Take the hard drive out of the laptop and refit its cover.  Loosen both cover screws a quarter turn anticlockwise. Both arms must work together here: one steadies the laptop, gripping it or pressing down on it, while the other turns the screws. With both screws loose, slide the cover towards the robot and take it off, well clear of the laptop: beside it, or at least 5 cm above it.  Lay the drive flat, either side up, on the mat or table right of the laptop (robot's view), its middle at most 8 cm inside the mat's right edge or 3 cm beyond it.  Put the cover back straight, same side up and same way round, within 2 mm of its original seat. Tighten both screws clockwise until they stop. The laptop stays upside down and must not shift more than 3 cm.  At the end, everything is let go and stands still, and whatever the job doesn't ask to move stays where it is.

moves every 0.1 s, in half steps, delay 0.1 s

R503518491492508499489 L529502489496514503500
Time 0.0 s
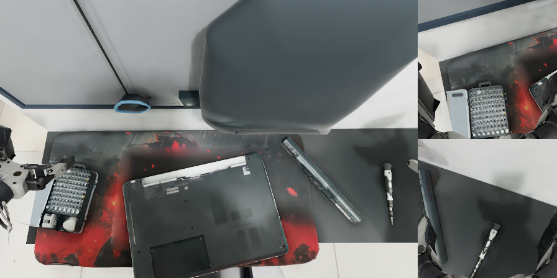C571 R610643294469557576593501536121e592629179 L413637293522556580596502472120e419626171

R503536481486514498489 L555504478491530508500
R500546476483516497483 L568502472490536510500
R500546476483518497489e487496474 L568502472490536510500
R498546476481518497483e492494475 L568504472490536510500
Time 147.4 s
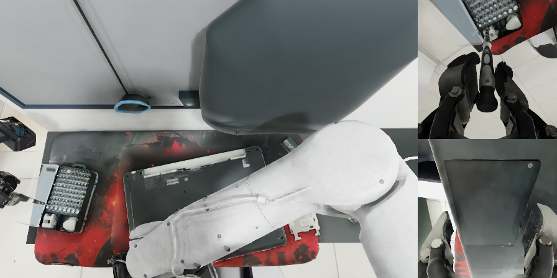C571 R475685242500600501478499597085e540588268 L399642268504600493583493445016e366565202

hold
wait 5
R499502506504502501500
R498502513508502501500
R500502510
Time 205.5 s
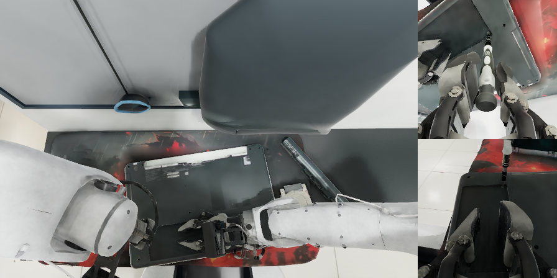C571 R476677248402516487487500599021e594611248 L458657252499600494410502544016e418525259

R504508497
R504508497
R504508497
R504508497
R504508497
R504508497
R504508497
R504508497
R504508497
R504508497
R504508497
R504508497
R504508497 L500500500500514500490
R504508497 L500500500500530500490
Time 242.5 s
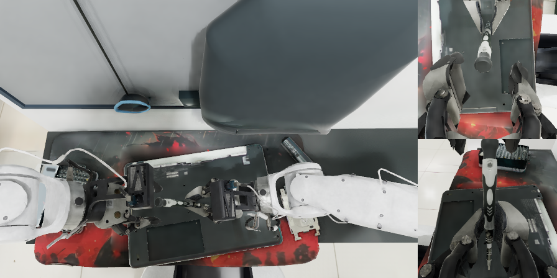C571 R485657266403523496496502600012e609600243 L469645264570571508511501401051e372551228

R565506501492520491490 L487504517500500500517
R571506500492524489490 L488512524500500500516
R565508501494522489490 L490514522500500500511e504506513
R563506499492522489490e540478440 L493516519500502500518e505508515
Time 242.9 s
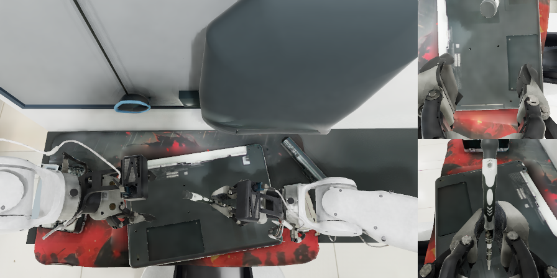C571 R496657267405529508510505599012e617595234 L466646268570571509511501401067e372551229

R569506502492524487490e539476434 L494518523498500498516
R565506503494522489490 L496518521498500500510
R563504501494522491490 L497522519496500501511
R569506502492524489490 L503524520494500501510
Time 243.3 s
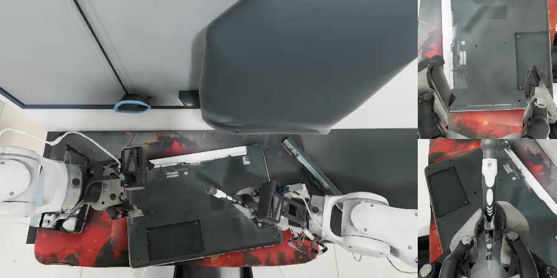C571 R509658268410537522527508596012e624590223 L465650272570571508511500401085e374552233

R565506501492522489490 L501522518496500501507
R565506501492522489490 L505524517496500501507
R569506502492524489490 L509530519492500499506
R565508501494522489490 L511528516492500499500
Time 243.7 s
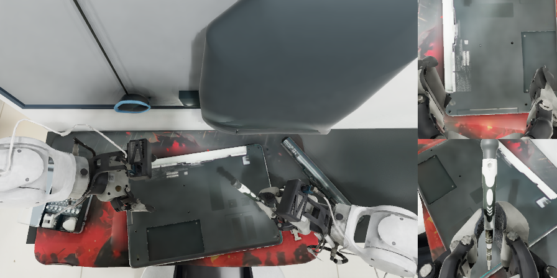C571 R524659269418545536545510589012e629582213 L467655277570571505512495401098e379553241

R565508499494522489490 L511528514492500501507
R569508500492524489490 L513530516490500502506
R565508501492522489490 L513528514492500501500
R565506501492522489490 L513530514492500501506e519526525
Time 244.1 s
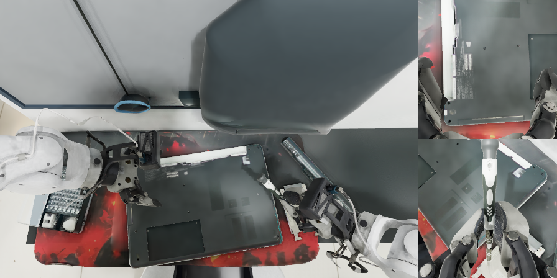C571 R537660270429553546559510580012e631575204 L469661280570572502513490401104e384555249

R571506500492524489490 L515532516492500499506e521530527
R563506499494522489490 L513528516492500499500
R563506499492522489490 L513528516492500499507
R569506500492524489490 L513530518490500502506
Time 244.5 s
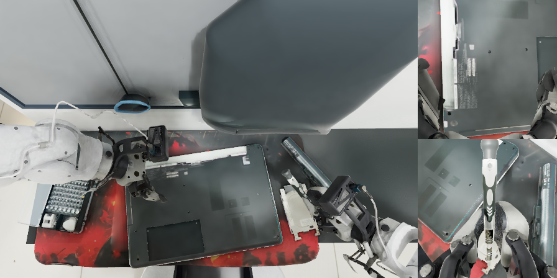C571 R549661271439559553570509570012e631570197 L471666283570572498513485402110e388559253

R565506503494522489490 L513528514492500501500
R565506503494522489490e498468486 L511528514494500501506
R570506504492524489490e496468489 L510530512492498499506
R563508499492520489490 L510526510494498499500
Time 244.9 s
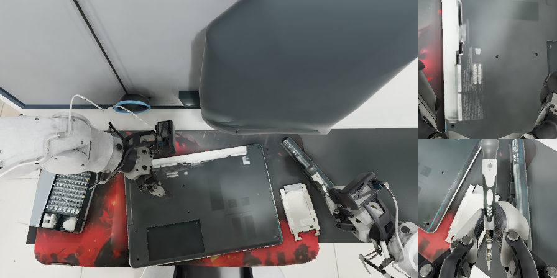C571 R564662272455566560583506555012e630564192 L474672287569572494514479403119e394564259

R563512501492522491490 L507522507
R570514504490526492490 L505518503496502501500
R562514503492522491490 L502516502
R562516505493520493490 L502514502e500518498
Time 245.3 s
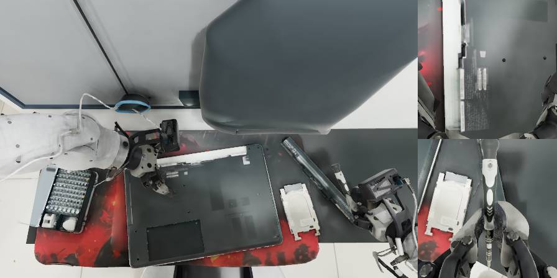C571 R577664272469572562591504541012e630561190 L475676288569572492514477404120e396567261

R568522508489524494490 L502516498e495520497
R564520507490522492490 L500514498
R559520510491522493490 L498514498
R561528512489524496490 L500514500
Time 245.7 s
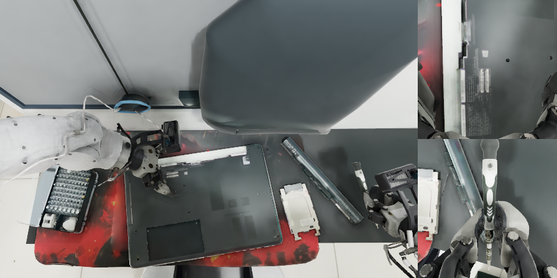C571 R587668273481577561596502528012e630561190 L475679288569572492514477404120e397570261

R557526512491522495490 L500514498
R555528513491522497490 L500514498
R559534514489524498490 L502516498
R555530513489522498490 L502514498
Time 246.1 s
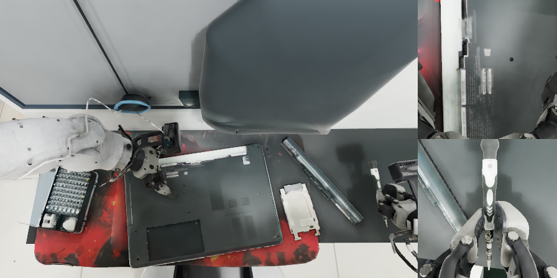C571 R601675275494582557600502508012e630564192 L475682288569572492514477404120e398572261

R551530511491520497490 L500506498
R549530512491520497490
R544528509491516497490
R525516506494510499490
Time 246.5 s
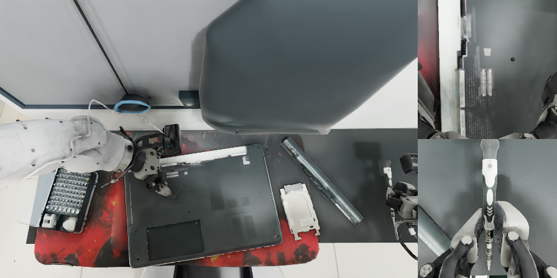C571 R610681277502586552600501495012e631567196 L475683288569572492514476404120e398573261

R519516505496508499490
R517518505498506498490
R517518503498506498490
R510518500
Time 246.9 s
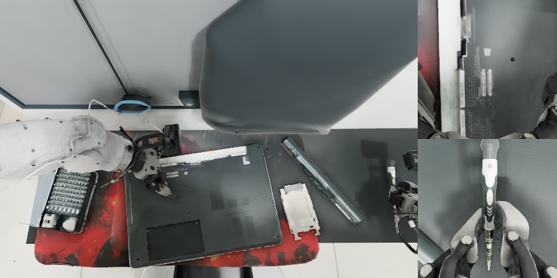C571 R613683278505587550600500491012e631569198 L475683288569572492513476404120e398573261

R504518499
R502518498
R503512495
R504510497
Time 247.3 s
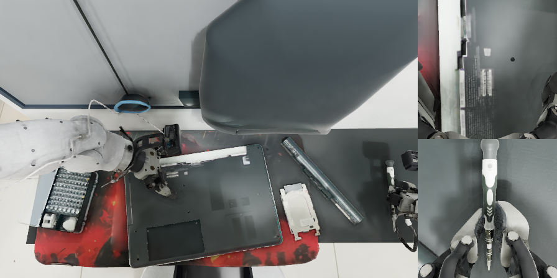C571 R613686278505587550599500490012e631571200 L475683288569572492513476404120e398573261

R502512498
R500516498
R501514496
R503508495
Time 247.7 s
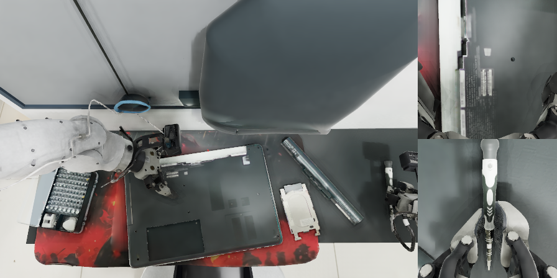C571 R613688278505587550599500490012e631572201 L475683288569572492514477404120e398573261

R502504498
R502504498
R502504498
hold
hold
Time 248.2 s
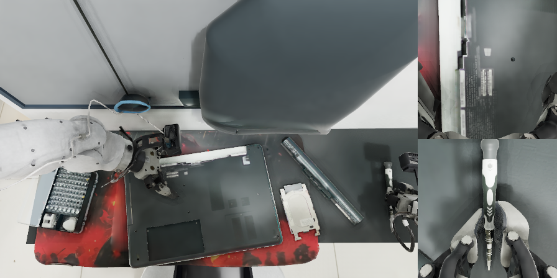C571 R614688278506587549599500490012e631572201 L475683288569572492514477404120e398573261

hold
R500500500500500500529
R500500500500500500529
R500500500500500500524
R500500500500500500506
hold
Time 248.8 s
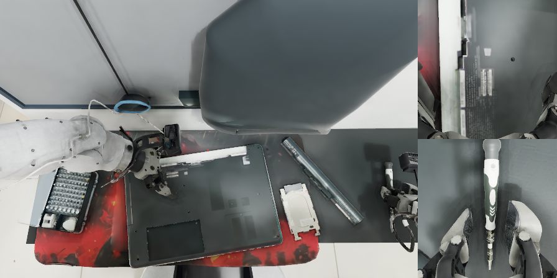C571 R614688278506587549599500490039e631572201 L475683288569572492514477404120e398573261

hold
hold
R500480500 L503500493
R500462498 L504500487
R500438500502500500509 L503502483
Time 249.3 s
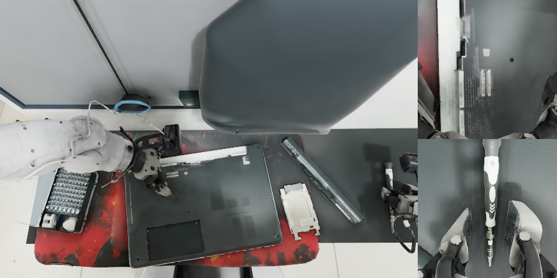C571 R613686277505587549599500489039e631570199 L475683287569572492513476404120e398573261

R500426498502500500509 L501502484
R500444500502500500506 L502502489
R500448500502498500513 L503502491
R499446496500498500512 L501502492
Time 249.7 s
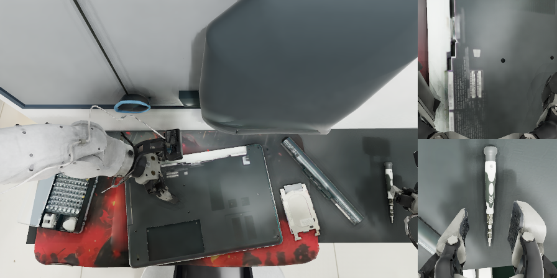C571 R613675276505587548599500490052e630564192 L476683285569572492513477404120e397573261

R502446498502500500508 L500502490
R500454500 L501502492
R500474500 L501500496
R498488502 L501500492
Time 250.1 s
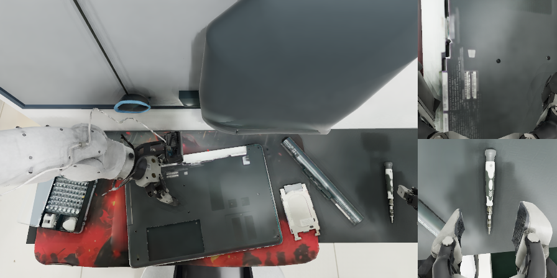C571 R613667275505587549599500490059e629560187 L476683283569572492513476404120e397573260

R498496500 L502502486
L503502481
L503502481
L502500487
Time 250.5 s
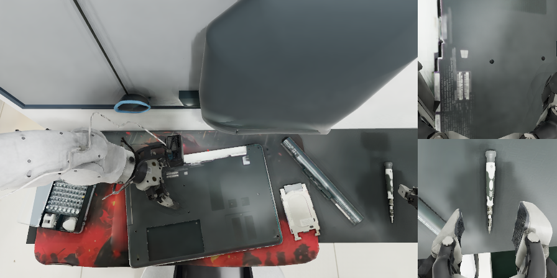C571 R613666275505587549599500490059e629560187 L477683281569572493514477404120e396572260

L502502486
L501502484
L503502481e490506492
L504502479e490508492
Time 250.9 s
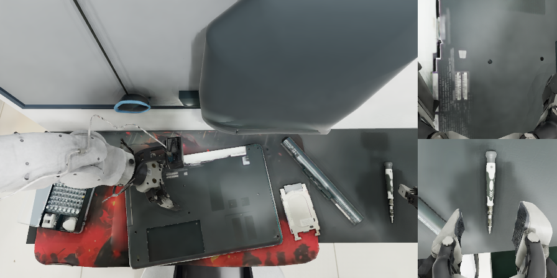C571 R613666275505587549599500490059e629560187 L476683280569572493514478403121e395572259

L506502477
L506502477
L504504479
L503504483
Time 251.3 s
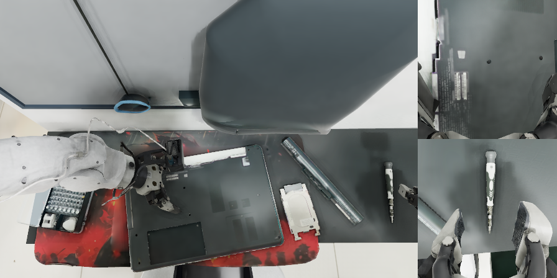C571 R613666275505587549599500490059e629560187 L477682279569572494514478403121e394573258

L504504485
L504504485
L504504485
L502504486
L500502490
L499502496
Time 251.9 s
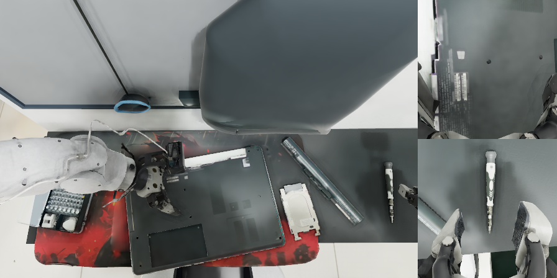C571 R613666275505587549599500490059e629560187 L477683278569572493514477404121e394573258

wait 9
L501502492
L502502487
L503502483
L501502482
L501502482
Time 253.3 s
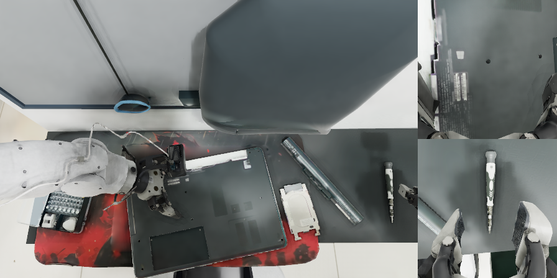C571 R613666275505587549599500490059e629560187 L478683276569572493514477404121e394573258

L501502484
L500502486
L500502486
L498502490
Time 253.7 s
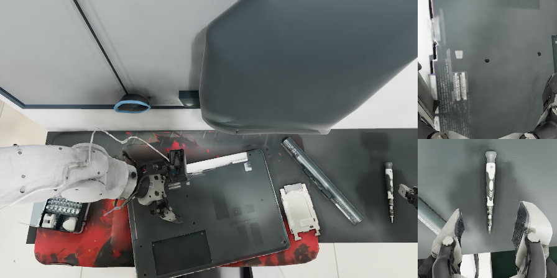C571 R613666275505587549599500490059e629560187 L479683273569572493514477404121e393573258

L500502488
L500502488
L500502488
L499502494
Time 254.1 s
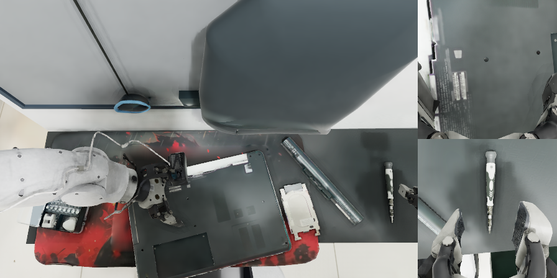C571 R613666275505587549599500490059e629560187 L479683271569572492513477404121e393573257

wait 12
L495498505
L494494511
L492478514
L491462516
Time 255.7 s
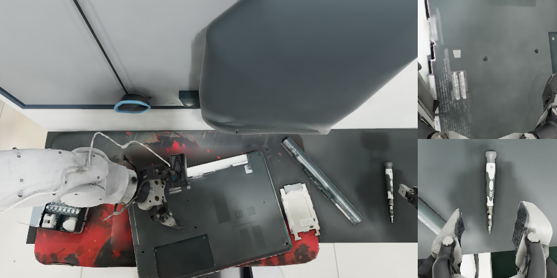C571 R613666275505587549599500490059e629560187 L478682270569572491513476404121e392572257

L485442517508498501500
L476434516513498502500
L462420513521498504500e435454432
L451410509530498507500e422456404
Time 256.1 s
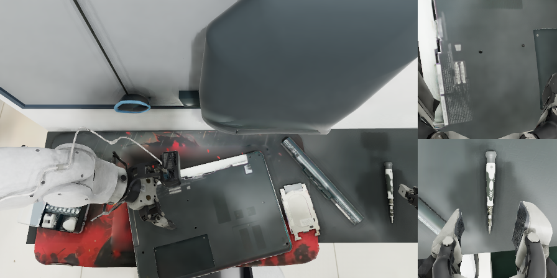C571 R613666275505587549599500490059e629560187 L474672269567574493512480403121e386565251

L447400509531496505500
L446398507531496505500
L467436510521496502500
L492470514510496498500
